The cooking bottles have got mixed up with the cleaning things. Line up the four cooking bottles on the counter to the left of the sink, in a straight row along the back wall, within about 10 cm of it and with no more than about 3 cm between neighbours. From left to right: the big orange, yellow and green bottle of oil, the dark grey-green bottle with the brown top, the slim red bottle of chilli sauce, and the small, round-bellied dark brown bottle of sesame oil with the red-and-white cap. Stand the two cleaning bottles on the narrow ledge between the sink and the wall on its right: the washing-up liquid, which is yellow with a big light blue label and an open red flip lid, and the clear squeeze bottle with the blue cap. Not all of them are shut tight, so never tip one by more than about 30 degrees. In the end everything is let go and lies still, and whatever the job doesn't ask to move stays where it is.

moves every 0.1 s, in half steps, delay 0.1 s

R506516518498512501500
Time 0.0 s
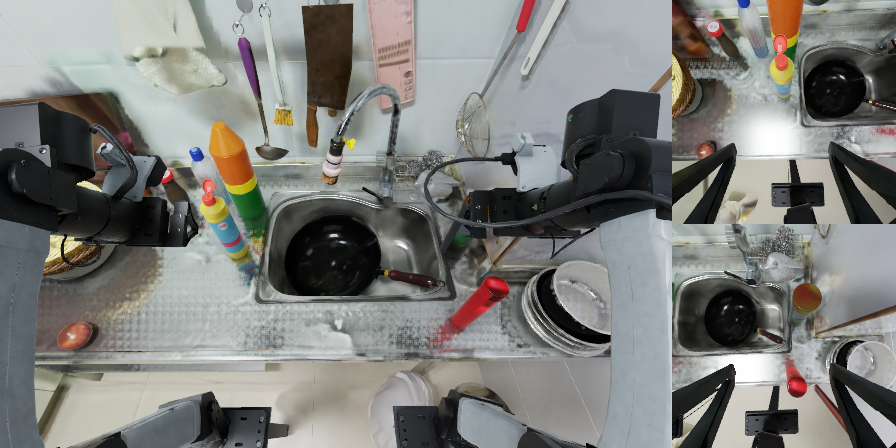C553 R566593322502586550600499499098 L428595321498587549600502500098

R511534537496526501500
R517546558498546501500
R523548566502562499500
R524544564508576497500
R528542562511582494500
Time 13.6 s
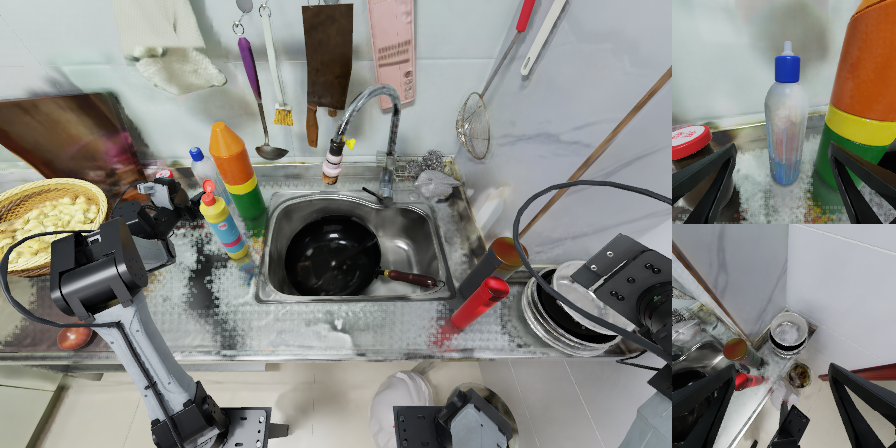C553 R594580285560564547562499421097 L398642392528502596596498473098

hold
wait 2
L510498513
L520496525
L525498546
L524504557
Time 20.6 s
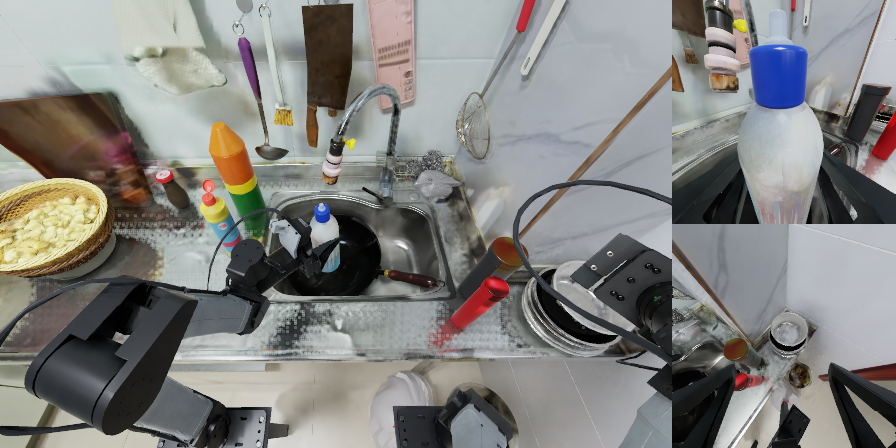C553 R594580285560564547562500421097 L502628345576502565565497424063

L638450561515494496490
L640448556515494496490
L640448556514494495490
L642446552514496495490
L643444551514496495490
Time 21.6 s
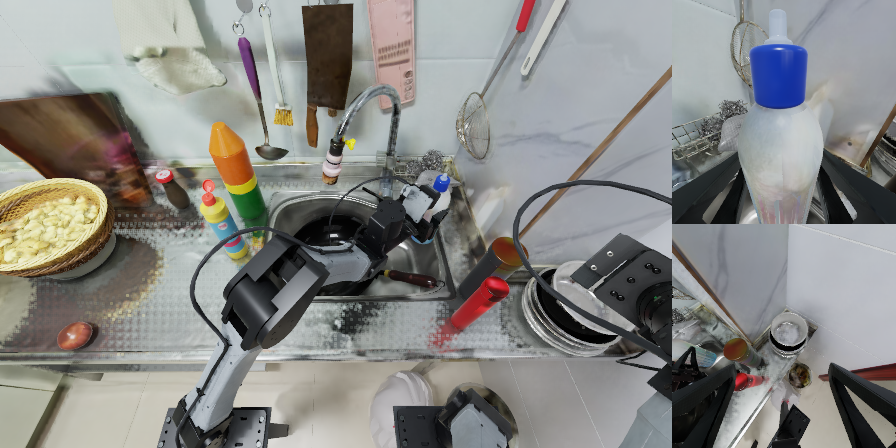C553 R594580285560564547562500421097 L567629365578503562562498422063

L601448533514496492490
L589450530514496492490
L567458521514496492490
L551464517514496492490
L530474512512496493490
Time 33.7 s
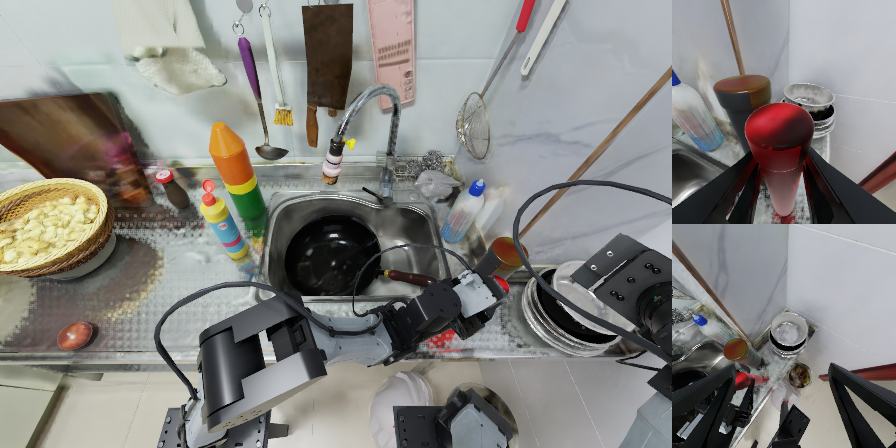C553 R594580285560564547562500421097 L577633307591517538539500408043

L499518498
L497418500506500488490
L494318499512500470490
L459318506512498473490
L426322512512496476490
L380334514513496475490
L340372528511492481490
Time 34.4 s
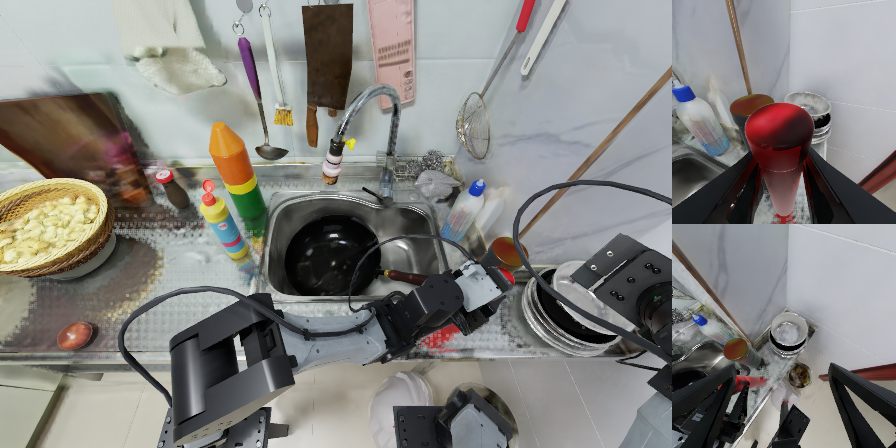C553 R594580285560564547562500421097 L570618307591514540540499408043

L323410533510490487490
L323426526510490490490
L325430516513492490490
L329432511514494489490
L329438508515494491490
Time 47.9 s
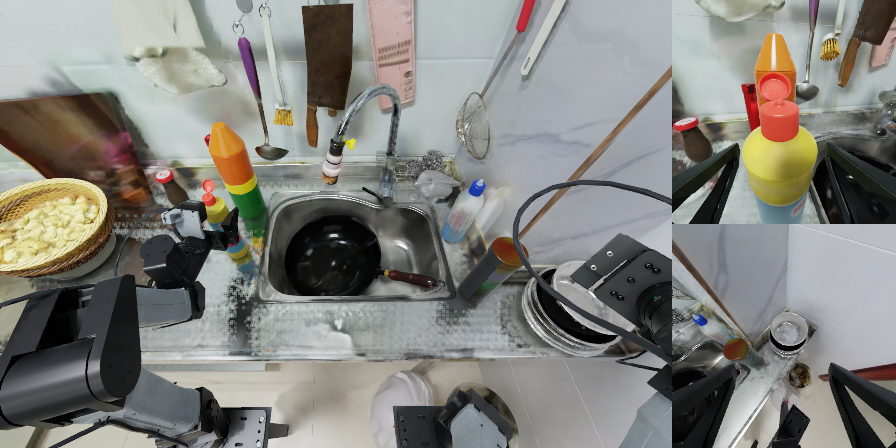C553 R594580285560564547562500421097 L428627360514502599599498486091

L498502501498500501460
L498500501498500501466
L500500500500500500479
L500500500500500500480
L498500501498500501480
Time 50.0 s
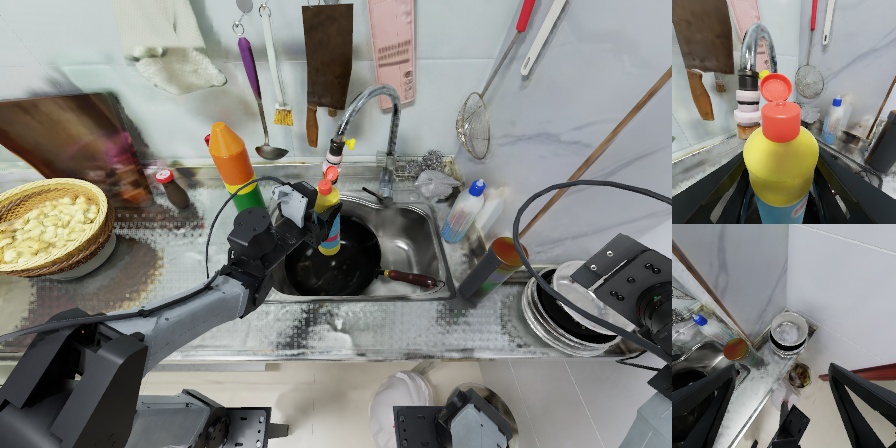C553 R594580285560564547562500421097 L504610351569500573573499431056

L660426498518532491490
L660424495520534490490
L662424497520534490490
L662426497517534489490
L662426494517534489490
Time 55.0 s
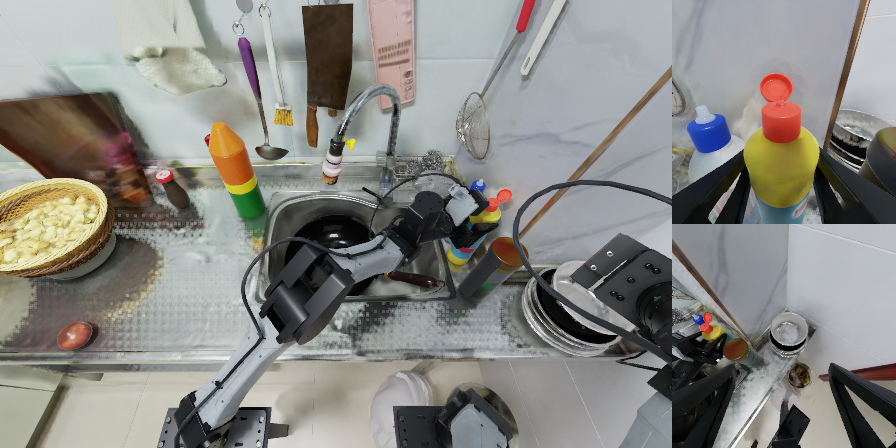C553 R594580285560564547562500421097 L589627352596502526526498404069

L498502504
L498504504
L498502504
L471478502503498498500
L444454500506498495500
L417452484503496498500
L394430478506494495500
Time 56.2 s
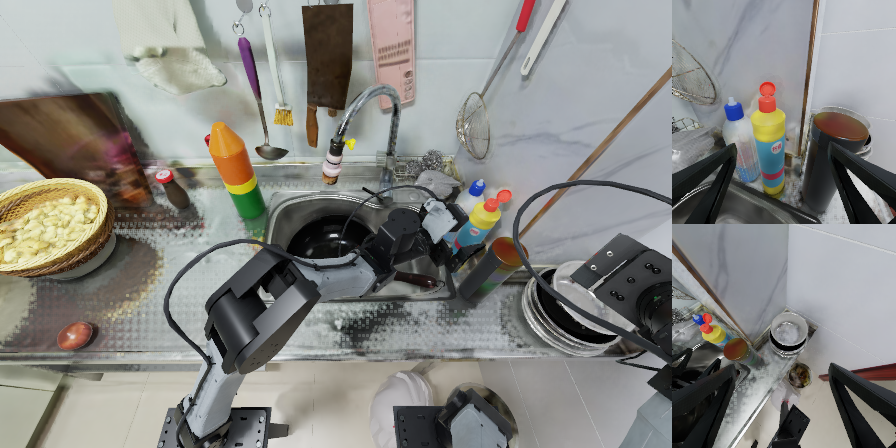C553 R594580285560564547562500421097 L572622332593506537538498407097

L483498399498450507500
L484498444499454506500
L489502476500458503500
L497504512500466503500
L509508528498474501500
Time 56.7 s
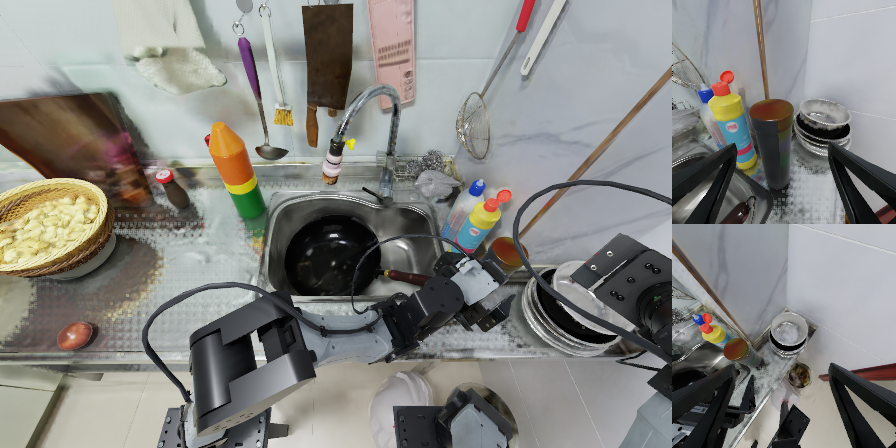C553 R594580285560564547562500421097 L575624313584510554554501416097

L512504529498484501500
L507502522500490500500
L501500514500492500500
L501496512
L503496510
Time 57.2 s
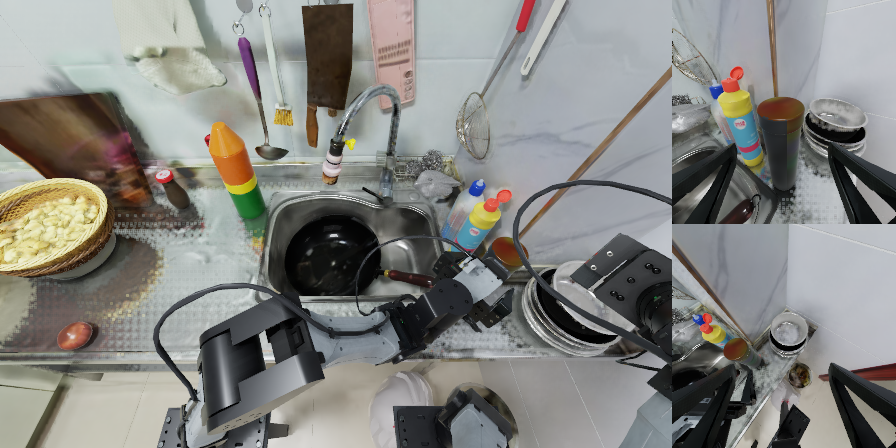C553 R594580285560564547562500421097 L576625316580511559559501419097

L502498509
L502498509
L502498509
L503498508
L503498508
L503498508
L503498508
L503498508
L502500506
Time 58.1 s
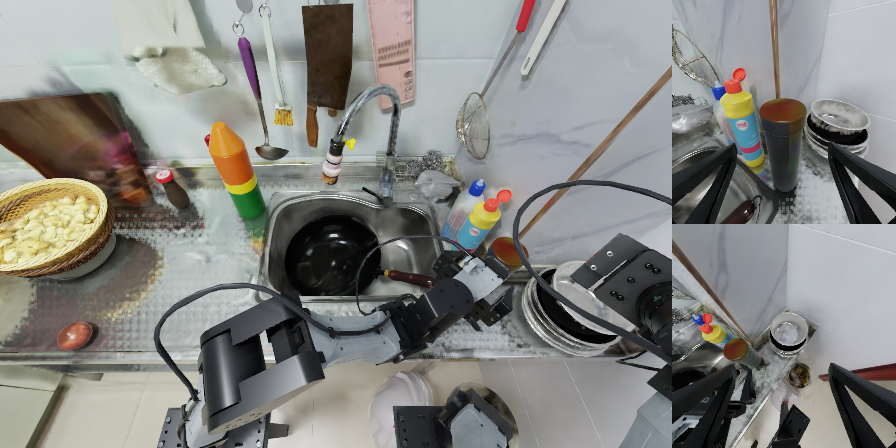C553 R594580285560564547562500421097 L576624317580511560560501420097

L501500504
hold
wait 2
L513496510
L526494520499502498500
L540496529
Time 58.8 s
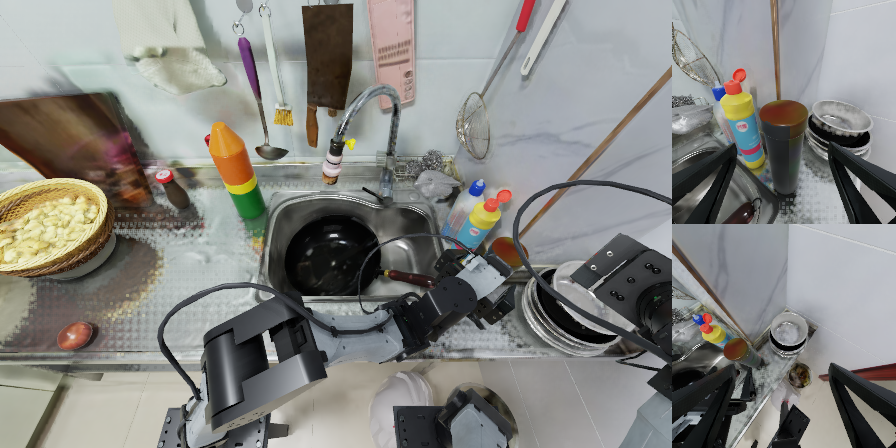C553 R594580285560564547562500421097 L578624318579511560560501420097

L550502535
L548506539
L545508541
L534506532
L527502522
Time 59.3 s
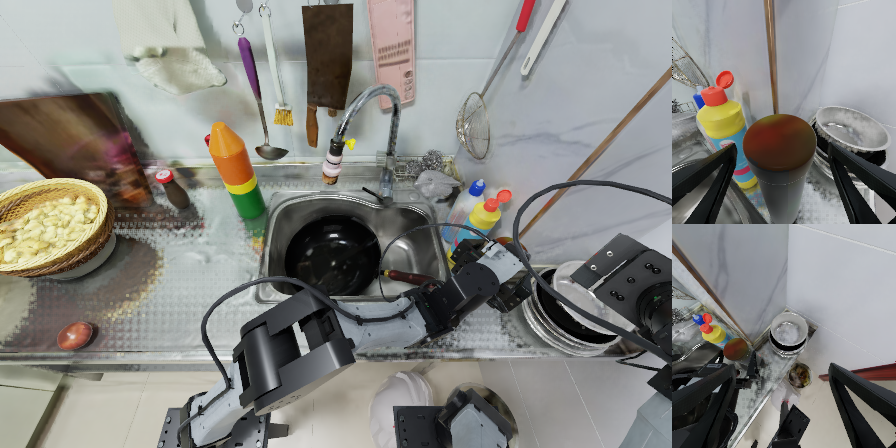C553 R594580285560564547562500421097 L588625325579511561561500421097

L515500513
L510500510
L505500509
L502502506
L501504504500502503460
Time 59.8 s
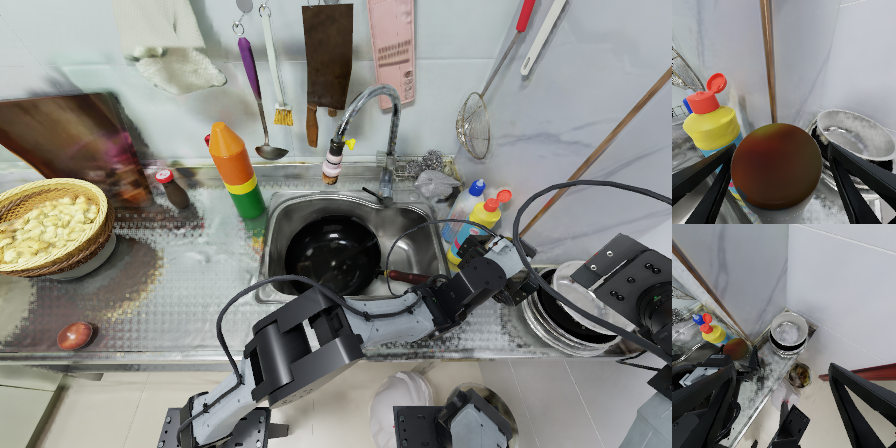C553 R594580285560564547562500421097 L591625326579510560561500421097

L501504502500502503460
L501502502500502500470
L500502500500504500477
L500502500500504500477
L500502500500504500477
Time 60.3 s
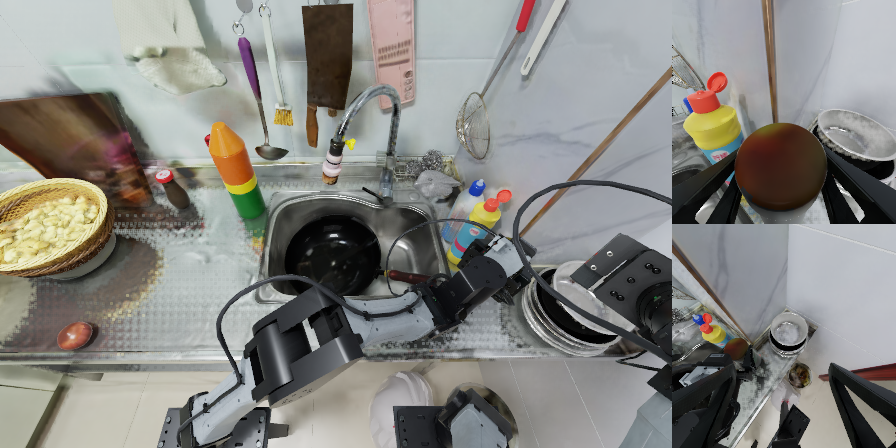C553 R594580285560564547562500421097 L591625327579511561561500421069

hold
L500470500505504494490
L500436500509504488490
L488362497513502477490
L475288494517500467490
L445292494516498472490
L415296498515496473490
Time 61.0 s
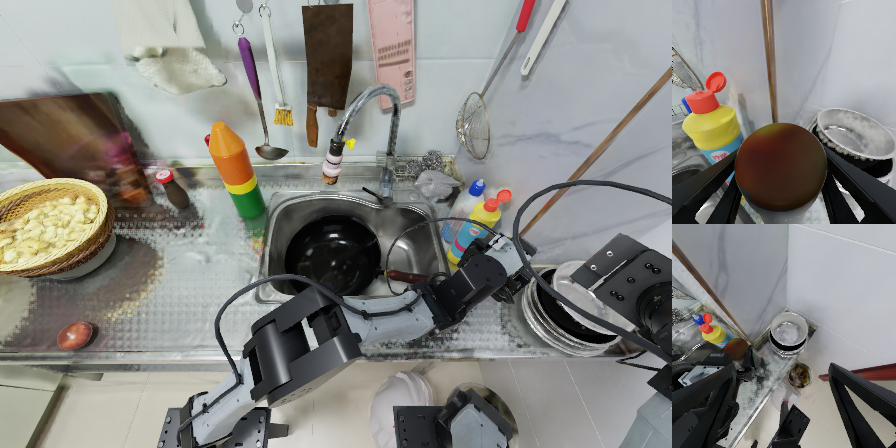C553 R594580285560564547562500421097 L590624326579514560560501420069

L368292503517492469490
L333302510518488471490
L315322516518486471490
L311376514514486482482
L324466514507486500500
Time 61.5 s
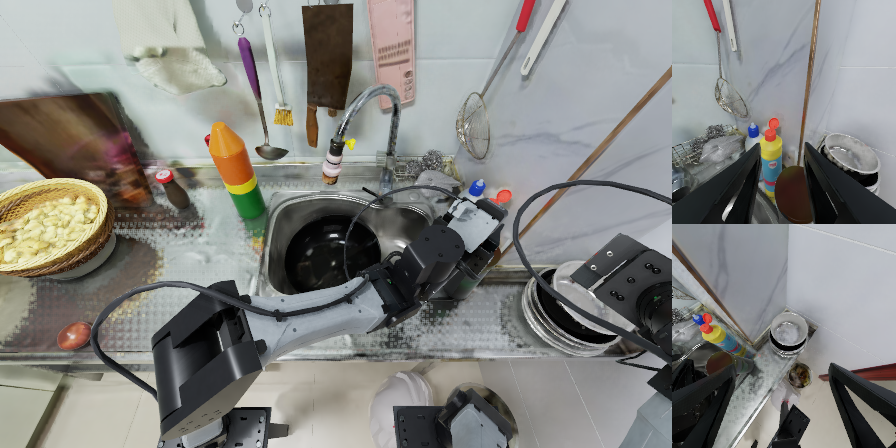C553 R594580285560564547562500421097 L560592329575495566566496425046

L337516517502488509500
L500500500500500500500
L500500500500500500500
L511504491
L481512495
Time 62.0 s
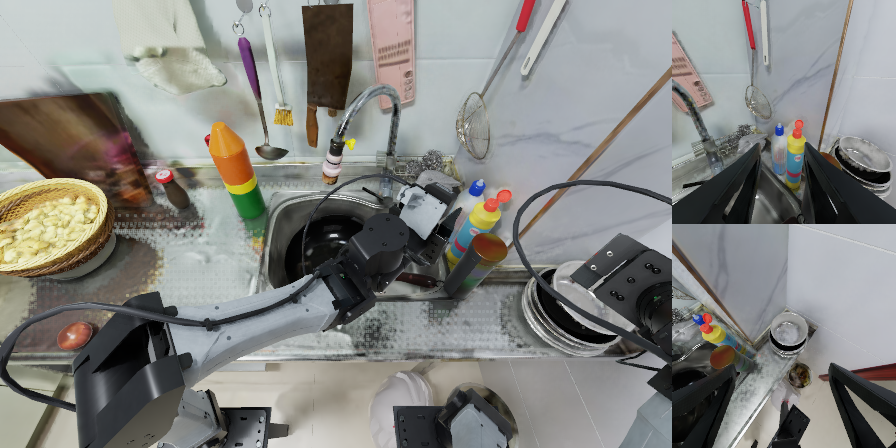C553 R594580285560564547562500421097 L549593332573497569569497427046

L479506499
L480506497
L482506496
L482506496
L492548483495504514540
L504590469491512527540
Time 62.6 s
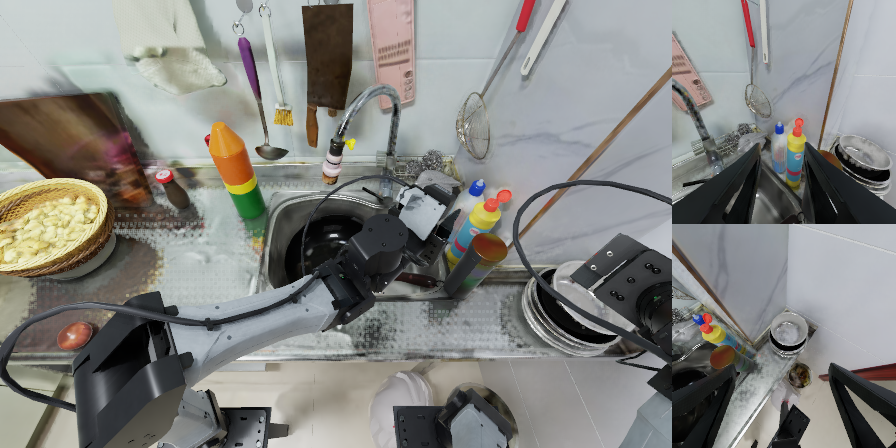C553 R594580285560564547562500421097 L549594332573498569569497427067

L518626451482520536531
L530640437477528538512
L544632433478532537506
L551624432478534534500
L548602451484528528500
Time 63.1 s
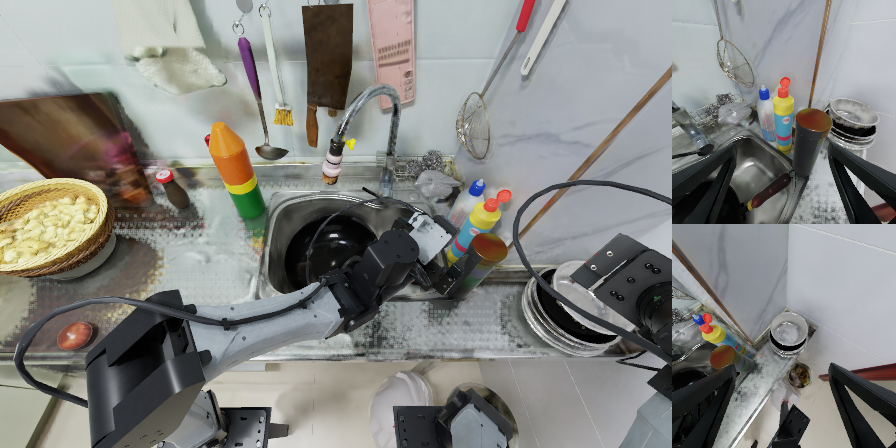C553 R594580285560564547562500421097 L554619324578527556558500419097

L547574469490522520500
L547536492497514510500
L545514503502508503500
L531502501503506500500
L516496495
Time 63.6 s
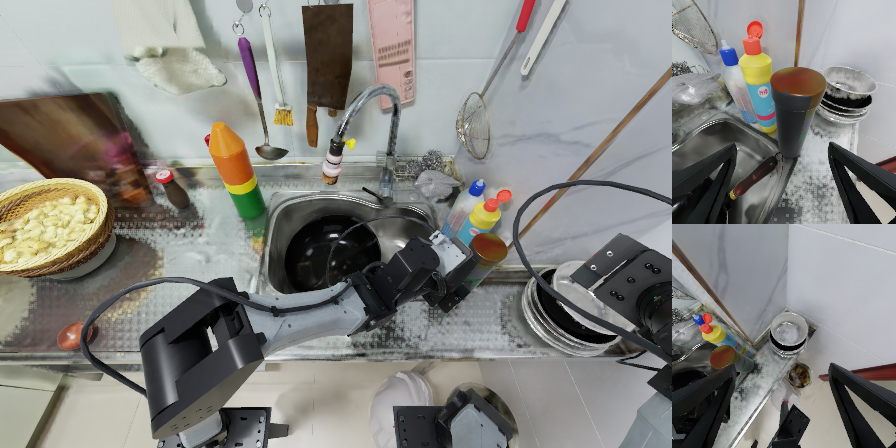C553 R594580285560564547562500421097 L561631323579538548552499415097

L508492491
L507490492
L507490492
L507490492
L507490492
L507490492
L507492492
L505492494
L504496495
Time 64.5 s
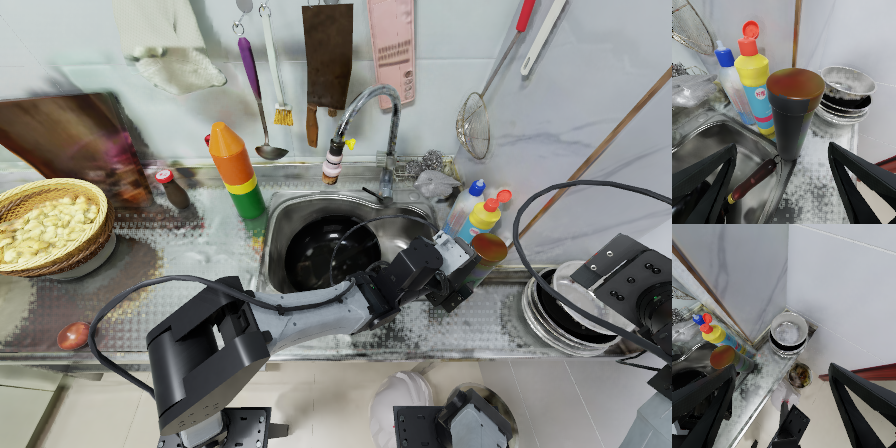C553 R594580285560564547562500421097 L563631322580537547551500414097

L502496496
L502496496
L502496496
L502496496
L502496496
L500496497
L500496500
hold
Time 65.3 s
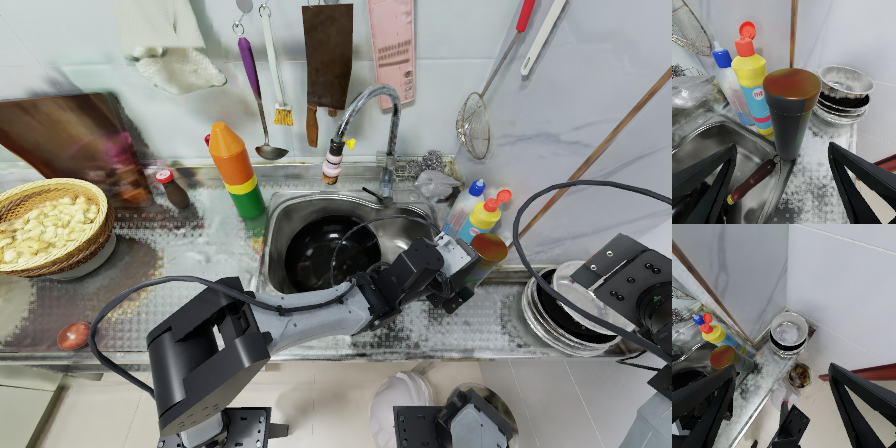C553 R594580285560564547562500421097 L563631322580537547550501414097

L500496500
L500496500
L500496500
L500496500
L500496500
hold
L512492499
L523488497500500497500
L531488501
L530504507
L539526521
L549536531
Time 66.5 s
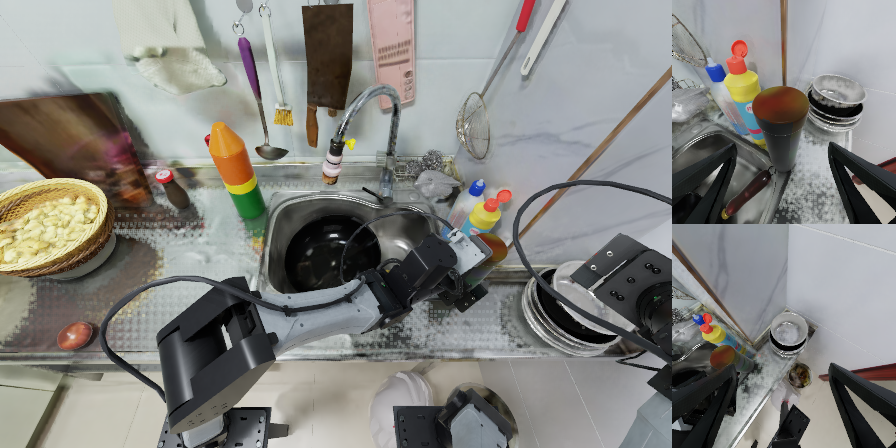C553 R594580285560564547562500421097 L570627322582535546549501413097

L551542534
L550542532
L538534526
L529526521
L515520513
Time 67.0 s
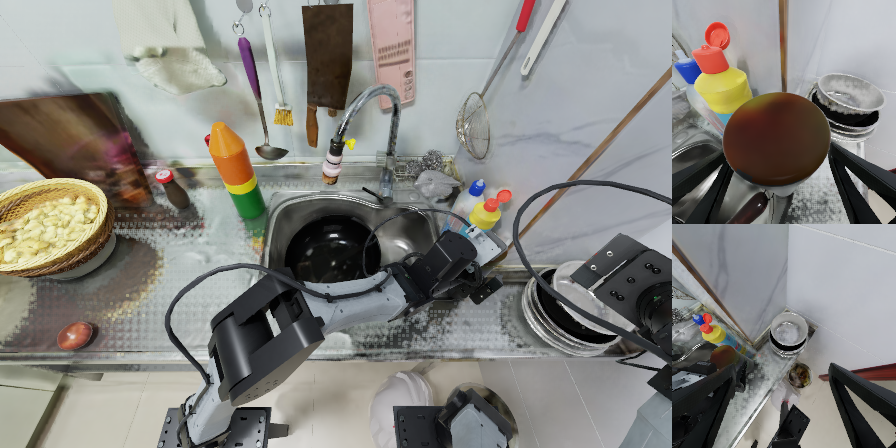C553 R594580285560564547562500421097 L580633328582536546549501413097

L509516511
L503516508
L500516507
L491522505498496504460
L482526503498496504460
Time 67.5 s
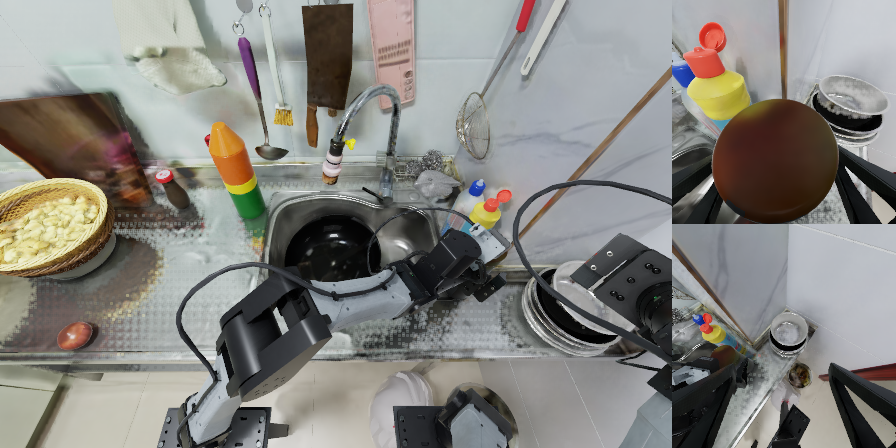C553 R594580285560564547562500421097 L581632328582535546549501413087

L482526503498496504469
L481528502496496505478
L483528501496496505478
L483528501496496505478
L483528501496496505490
L483528501496496505490
L483528501496496505490
L483528501496496505490
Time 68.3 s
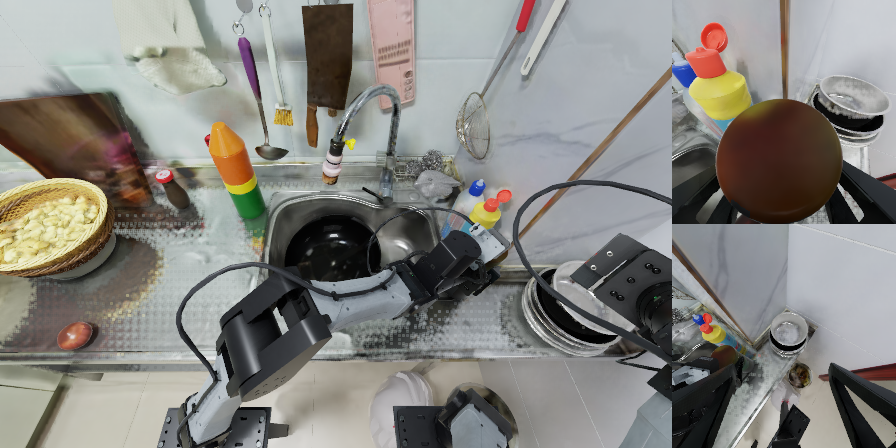C553 R594580285560564547562500421097 L581632328582535546549501413069

L483528501496498505490
L486526501496498505490
L489526499495498506490
L490526497495498506490
L490526497495498506490
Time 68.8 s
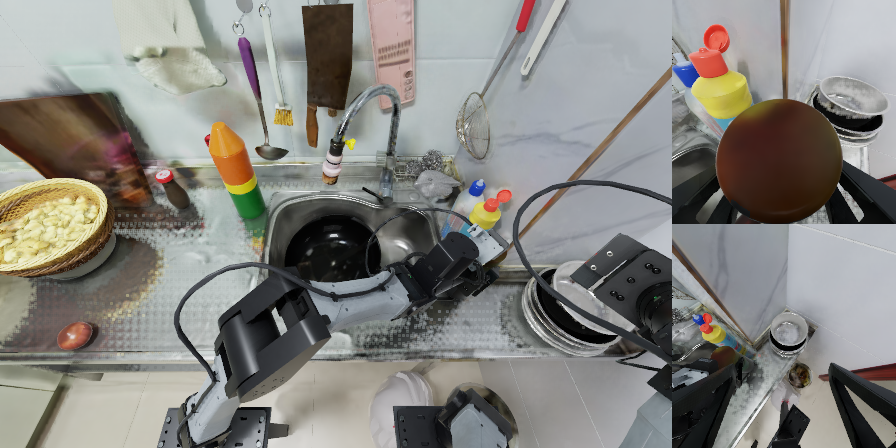C553 R594580285560564547562500421097 L580632328582534546549501413069

L490526497495498506490
L492526499495498506490
L490526500495498506490
L492524499496498505490
L492524499496498505490
L492526499496498505490
L492526499496498505490
L492526499495498506490
L493526500495498506490
L493524500495498506490
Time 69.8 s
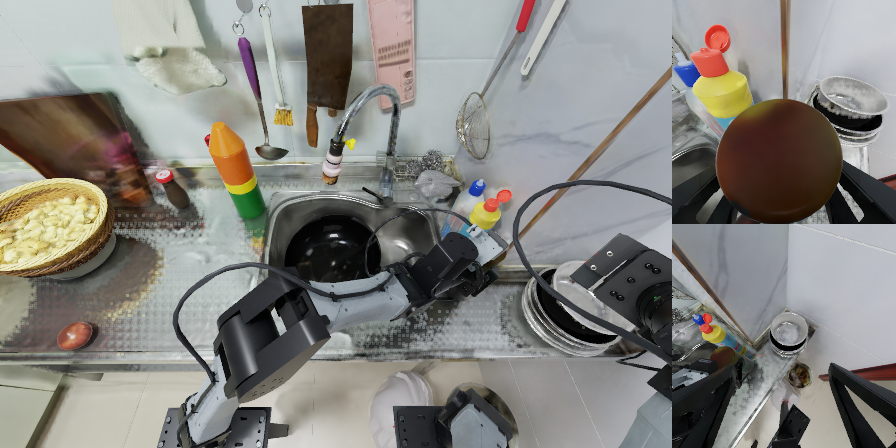C553 R594580285560564547562500421097 L580632328582533546549501413069

L498466501502498493490
L504406505508500481490
L491334502514500472490
L482262499519500463490
L455266507518498464490
L432272520520494464490
L388278536523490464490
L357302547523488467490
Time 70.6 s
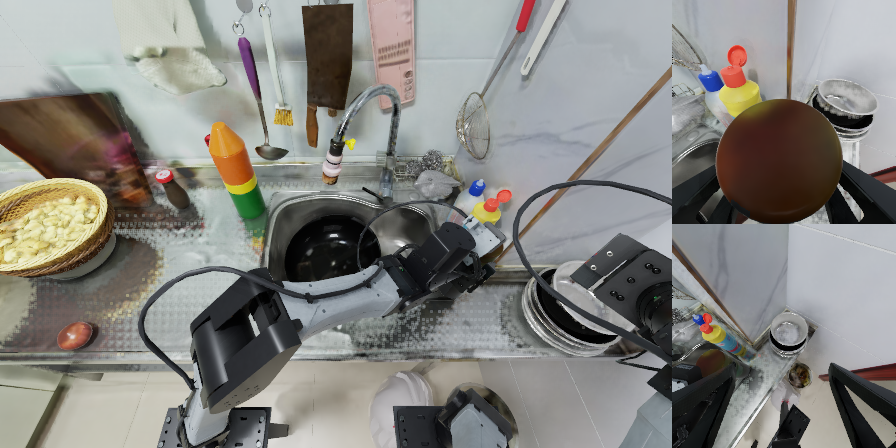C553 R594580285560564547562500421097 L570622328581535548551500414069

L341328552524486472490
L337346550525488473490
L341358542524490476490
L346364536527492476490
L349370530527494479490
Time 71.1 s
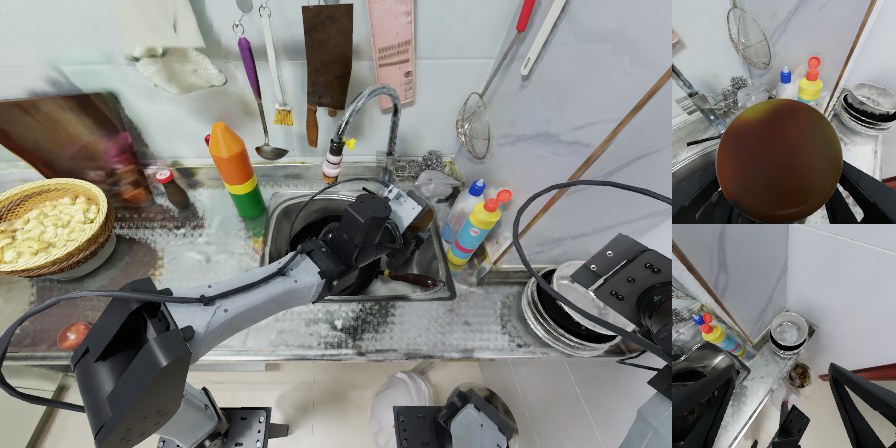C553 R594580285560564547562500421097 L534616341572535560564500423069

L348378529528494484490
L348386529529494485490
L351390529530494487490
L354396527531496488490
L357400527531496491490
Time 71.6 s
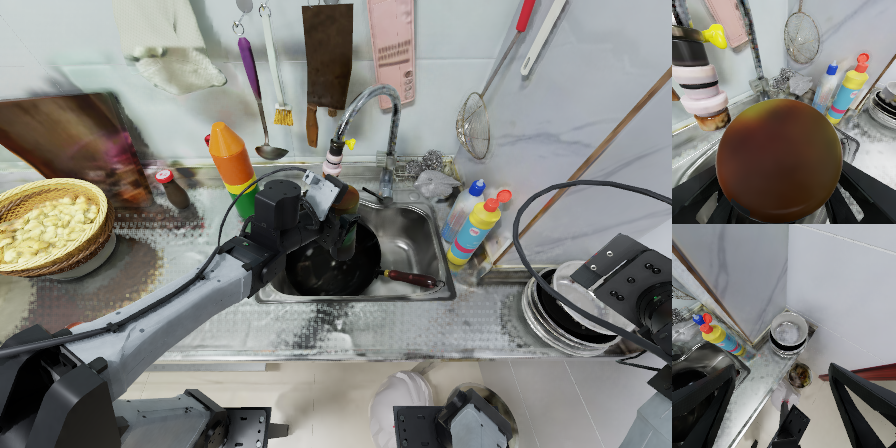C553 R594580285560564547562500421097 L498615350563535570575499433069

L358402526532498493490
L360406525532498496490
L360406535532498498490
L361408546531498501490
L362408551532498503490
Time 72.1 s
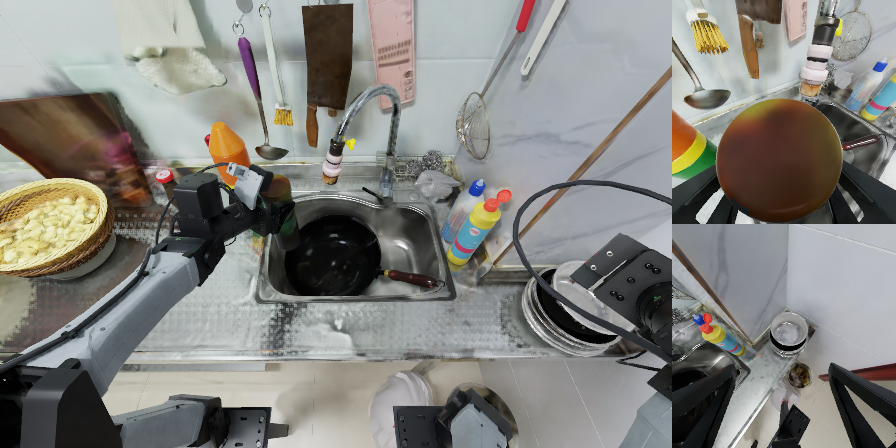C553 R594580285560564547562500421097 L462616358551536578584498446069

L363406558534498504490
L360398560536498508490
L358390564537498509490
L361388572536496510490
L362390576536496510490
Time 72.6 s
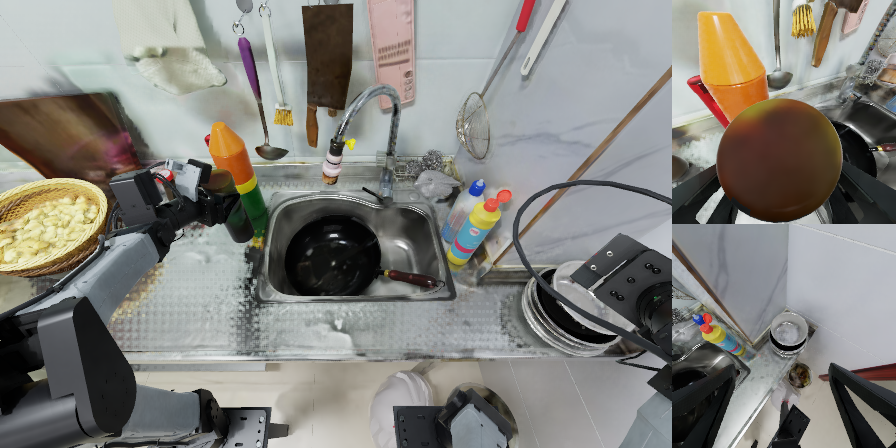C553 R594580285560564547562500421097 L428619369538537585592498460069

L363390588534492512490
L362390596534488512490
L376382614534484512490
L387376625534480512490
L418370642533476510490
